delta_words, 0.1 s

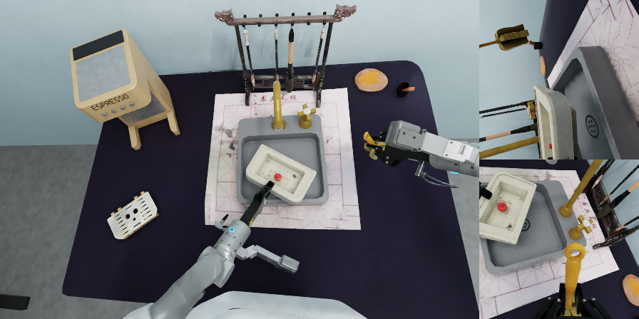R 224 618 252, -54 68 49, 36 -34 87, 10. L -32 745 180, 50 35 79, -19 94 -29, 23. Camera 860, -15 93 34, 99 16 0

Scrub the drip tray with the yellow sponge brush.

R left 23 up 13 near 10 tipnear 2 ccw 1 tipleft 4 close 10 L tipaway 0 close 23
